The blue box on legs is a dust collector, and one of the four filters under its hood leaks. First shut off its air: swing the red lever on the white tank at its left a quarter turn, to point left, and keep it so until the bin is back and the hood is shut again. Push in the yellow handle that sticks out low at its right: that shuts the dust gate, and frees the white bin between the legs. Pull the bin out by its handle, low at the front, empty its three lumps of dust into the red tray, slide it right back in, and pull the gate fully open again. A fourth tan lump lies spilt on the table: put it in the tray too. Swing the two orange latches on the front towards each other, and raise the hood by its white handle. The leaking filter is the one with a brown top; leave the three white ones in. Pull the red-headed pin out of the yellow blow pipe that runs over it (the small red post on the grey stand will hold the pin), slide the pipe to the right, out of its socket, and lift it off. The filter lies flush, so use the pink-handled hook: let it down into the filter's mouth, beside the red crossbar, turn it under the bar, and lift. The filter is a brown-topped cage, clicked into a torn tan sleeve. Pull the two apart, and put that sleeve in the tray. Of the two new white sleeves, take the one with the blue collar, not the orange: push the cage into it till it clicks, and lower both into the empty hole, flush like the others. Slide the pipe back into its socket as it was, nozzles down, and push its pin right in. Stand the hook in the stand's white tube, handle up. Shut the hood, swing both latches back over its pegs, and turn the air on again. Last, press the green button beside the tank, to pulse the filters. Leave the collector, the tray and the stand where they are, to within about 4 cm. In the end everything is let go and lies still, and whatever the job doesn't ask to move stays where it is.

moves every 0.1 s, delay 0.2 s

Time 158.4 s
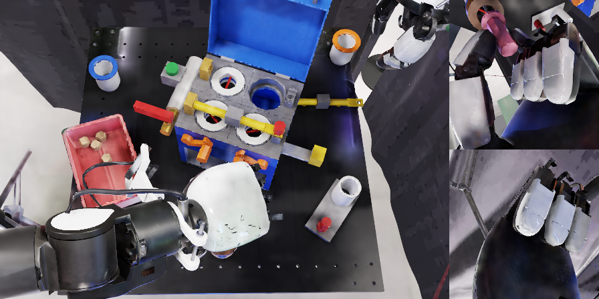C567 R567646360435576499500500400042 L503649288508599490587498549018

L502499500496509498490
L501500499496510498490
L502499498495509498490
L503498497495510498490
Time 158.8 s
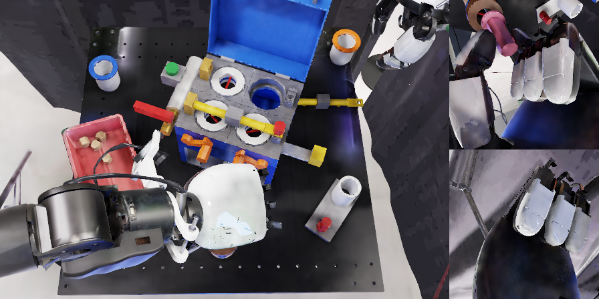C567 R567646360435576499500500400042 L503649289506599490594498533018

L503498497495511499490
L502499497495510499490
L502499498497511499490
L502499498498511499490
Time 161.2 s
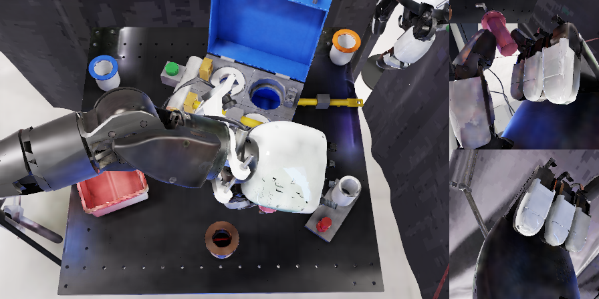C567 R567646360435576499500500400042 L520637296504599485600497508018

L529501506500500500490
L533503509500498500490
L539503514501497500490
L529501506
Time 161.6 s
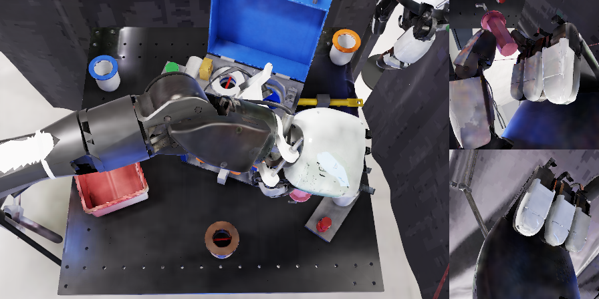C567 R567646360435576499500500400042 L531637300504599485599498510018

L528501505500499500490
L528502508500498500490
L529502510501498499490
L526501506
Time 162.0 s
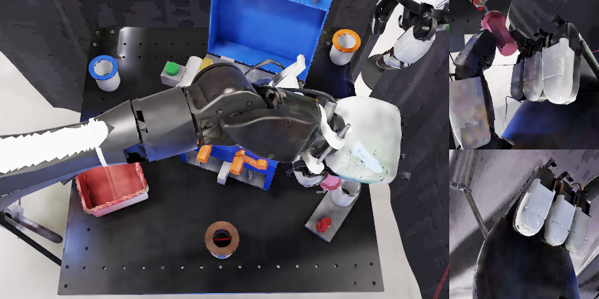C567 R567646360435576499500500400042 L542638304504599485599498514018

L520501503500499500490
L515505502
L511507501
L508508501499499500490
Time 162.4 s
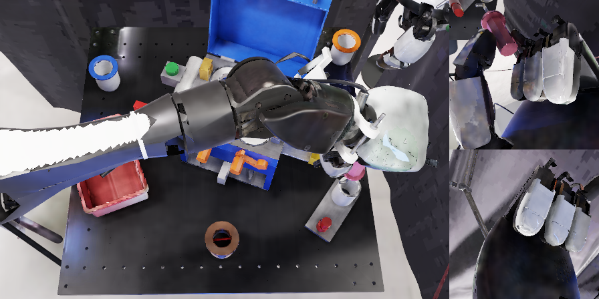C567 R567646360435576499500500400042 L550639307505599485599497517018

L506507501
L506506501
L506506501
L507507501
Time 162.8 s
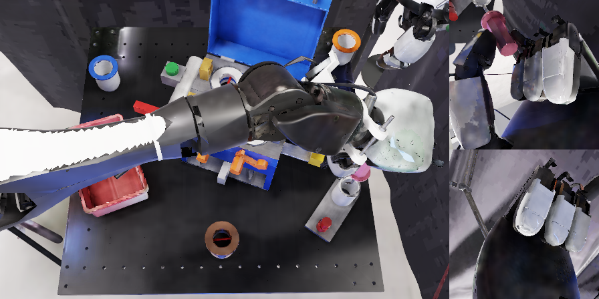C567 R567646360435576499500500400042 L552641307505599485598497517018

L505505500
L503502499
L502500499
L502499499
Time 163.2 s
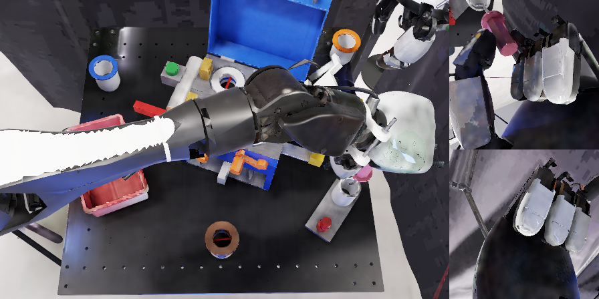C567 R567646360435576499500500400042 L553643308505599485598497518018

L502499500
hold
hold
hold
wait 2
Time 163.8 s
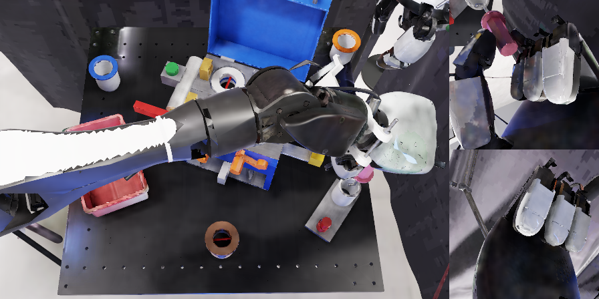C567 R567646360435576499500500400042 L554643308505599485598497517018

L499503501500499500490
L498505503
L498504502
L498503501
L500505500
L501509499
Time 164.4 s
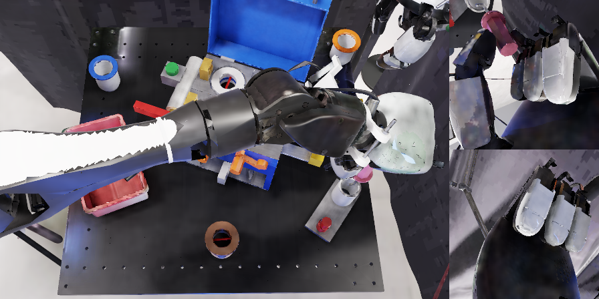C567 R567646360435576499500500400042 L554644308505599485598497518018

L499515499
L497518499
L497513500
L497512500
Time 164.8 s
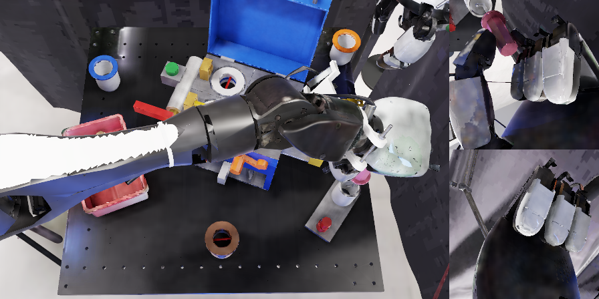C567 R567646360435576499500500400042 L554648308506599485598497518018

L498511501
L498510501
L498509500
L498508499
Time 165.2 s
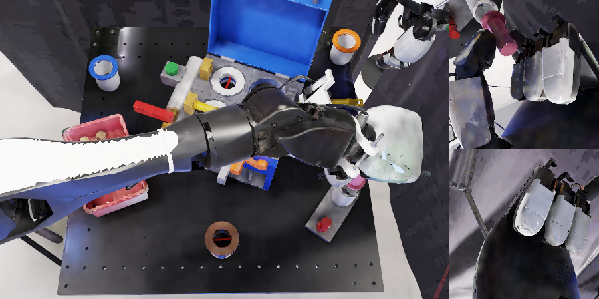C567 R567646360435576499500500400042 L553652308506599485598497518018

L499508499
L500508499
L500508499
L500505500
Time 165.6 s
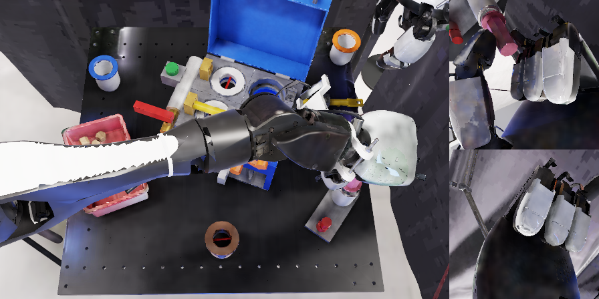C567 R567646360435576499500500400042 L553655308506599485598497518018

L500502499
hold
hold
R500500500500500500525 L500500500501500500540
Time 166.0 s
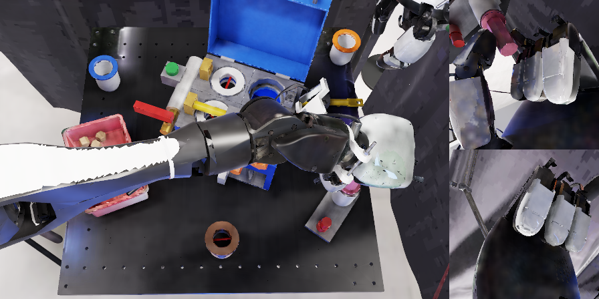C567 R567646360435576499500500400042 L553657308506599485598497518018

R500500500500500500525 L500500500501500500540
R500500500500500500520 L500501500501500500540
R500500500500500500513 L499501500500500500540
R500500500500500500509 L499501500500500500532
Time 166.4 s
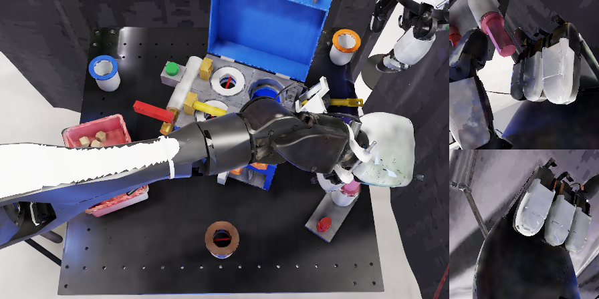C567 R567646360435576499500500400056 L553657308506599486598497519038

R500500500500500500507 L499501500499500500522
R500500500500500500505 L500500500500500500513
R500500500500500500505 L500500499500500500509
R500500500500500500505 L500500500500500500506
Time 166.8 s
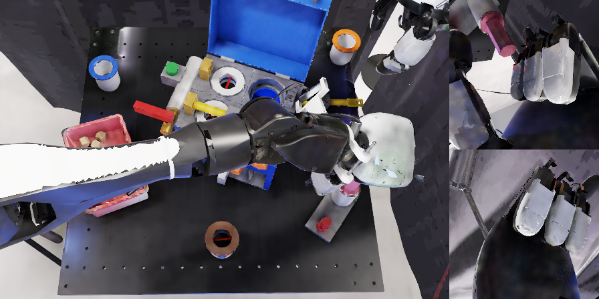C567 R567646360435576499500500400062 L553657308506599486598497519066

R500500500500500500505 L500500500500500500505
L500500500500500500505
L500500500500500500505
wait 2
R495499486503500502500 L499487500
R489497472507501504500 L498474500
R491498471505501504500 L498475501
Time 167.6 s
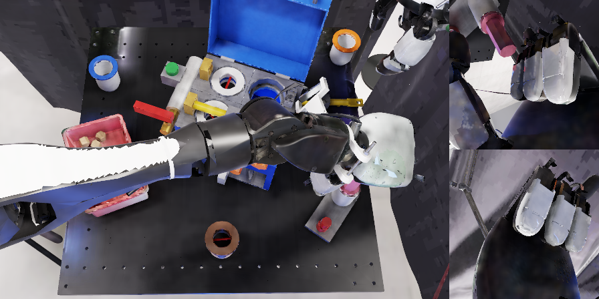C567 R567646360435576501500501400062 L553657308506599485598497519070

R494496471505501504500 L489474500504500499500
R493494470506503505500 L477479494503498500500
R489494466506502506500 L471480492504498501500
R488496464506501506500 L466485493505497502500
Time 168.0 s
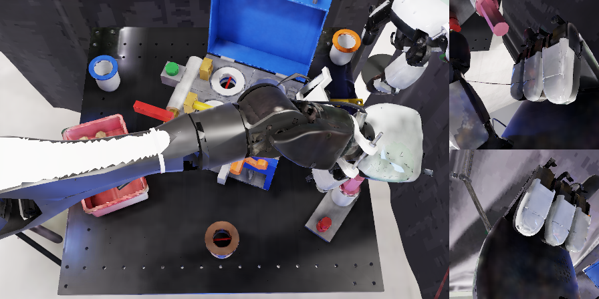C567 R561645350431572507499508400062 L551648306506599485598497519070

R490496464507501504500 L463488491505497502500
R490495463507501504500 L461489491505497501500
R493495476504501503500 L472492495504498501500
R493496476503500503500 L472497495504497501500
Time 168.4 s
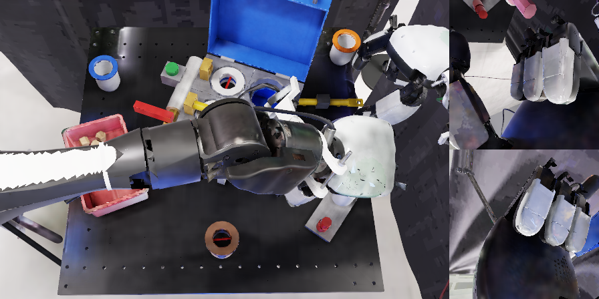C567 R555644337424564513495515401062 L539644301504599488597499523070

R489495472504501506500 L469500490503496501500
R486496464504500506500 L463502487504497501500
R490498474502500504500 L473501493503498501500
R491497475502500505500 L472506493502497501500
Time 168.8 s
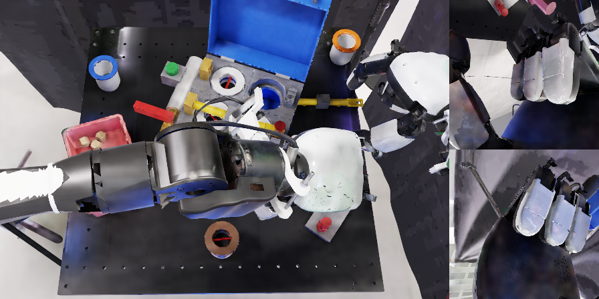C567 R551642327420557517493519402062 L529643297504600492596499526070

R489497472502500507500 L469510490503496501500
R485499464501499507500 L463513487504496502500
R488500475500499504500 L473509492503498502500
R489500476500499506500 L475508494503498501500
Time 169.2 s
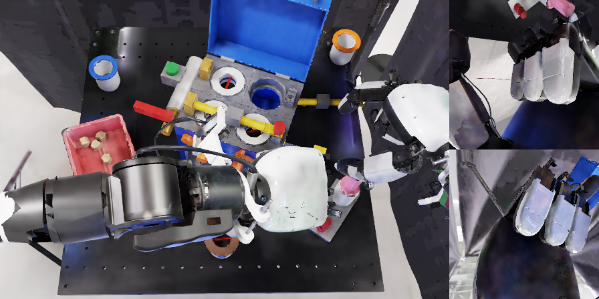C567 R546641316415549518491521403062 L518645293503600495595499530070

R487501472499499509500 L472511491503497500500
R484505464498498509500 L466515488503496501500
R487504473498498506500 L473512492502497502500
R487506475497499509500 L486504499502499502500
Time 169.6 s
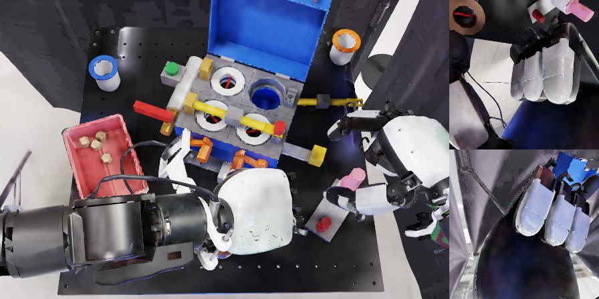C567 R542642306410541517490519402062 L508650289502600498594499533070

R485508471496500513500 L496500501
R486511470495500512500
R486513472495500513500
R489512478496500513500
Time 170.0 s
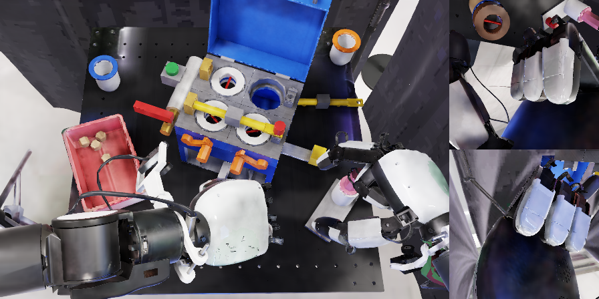C567 R537644296406529515488514402062 L503653287499600499594501535070

R490513481496500511500
R493510487497500507500
R495507490498501507500
R496506491498501507500
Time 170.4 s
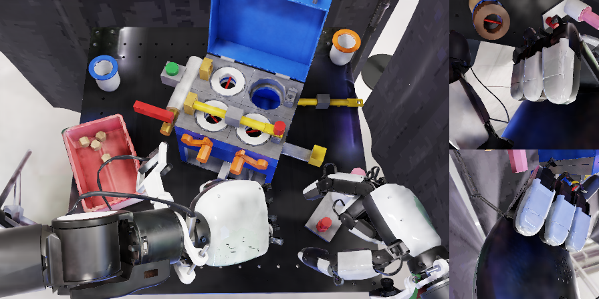C567 R533648288402515514487507401062 L503653287499600499594501535070

R496507492498501507500
R496506492498501506500
R496505493498501505500
R496505493498501505500
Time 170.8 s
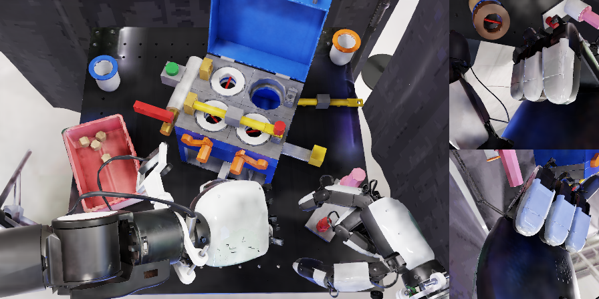C567 R532650285401507515485503401062 L503653287499600499594501535070

R497505493499501505500
R498504495499501504500
R499502497
hold
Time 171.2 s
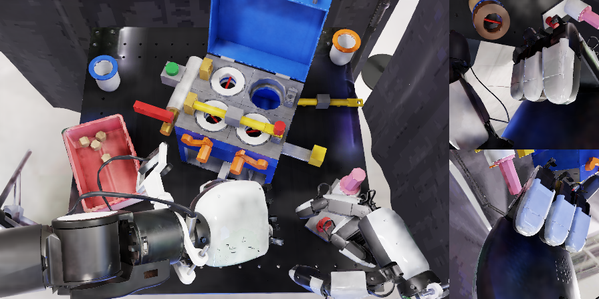C567 R531651283401501517483501401062 L503653287499600499594501535070

hold
hold
L501508500
L502515501
L502518501
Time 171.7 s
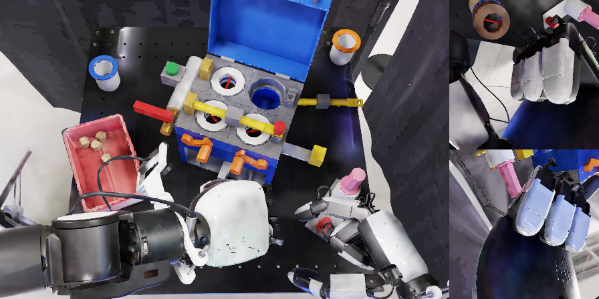C567 R531652282401500517483500401063 L503652287500600499594500535070

L502516502
L502512502
L501510501
L501509501
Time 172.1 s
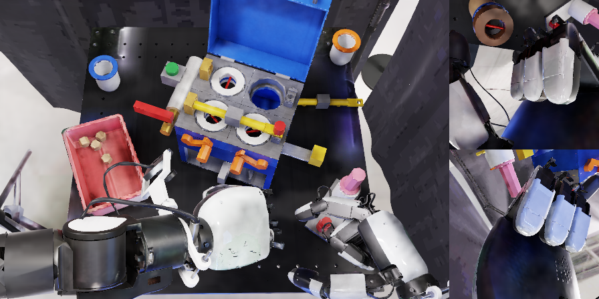C567 R531652282401500517483500401063 L504658287500600499594500535070

L500509501
L500509501
L500509501
L500506501
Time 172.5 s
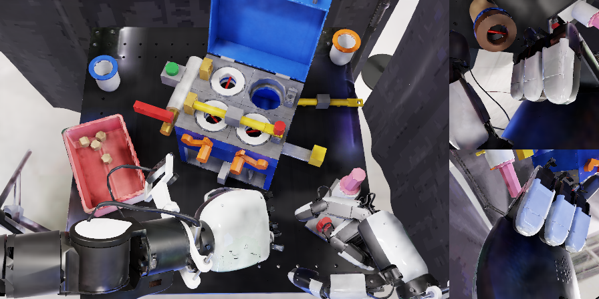C567 R531652282401500517483500401063 L504661287500600499594500535070

L500503501
hold
hold
hold
